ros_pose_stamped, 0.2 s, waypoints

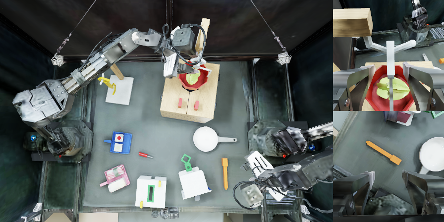R -114 -280 212, -14 22 -97, 85 53 -1, 42. L 253 -89 329, -14 -85 -51, -98 17 -2, 41. Camera -1 1 881, 17 2 -98, 0 -100 -2
right_pose: {position: {x: -0.1141, y: -0.2804, z: 0.2115}, orientation: {x: -0.481, y: -0.867, z: -0.061, w: 0.116}}
right_gripper: {position: 0.0419}
left_pose: {position: {x: 0.2528, y: -0.0889, z: 0.3290}, orientation: {x: 0.554, y: -0.669, z: 0.326, w: 0.372}}
left_gripper: {position: 0.0410}

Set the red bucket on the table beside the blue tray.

right_pose: {position: {x: -0.1140, y: -0.2805, z: 0.2113}, orientation: {x: -0.481, y: -0.867, z: -0.061, w: 0.116}}
right_gripper: {position: 0.0415}
left_pose: {position: {x: 0.2528, y: -0.0876, z: 0.3413}, orientation: {x: 0.551, y: -0.666, z: 0.337, w: 0.373}}
left_gripper: {position: 0.0401}
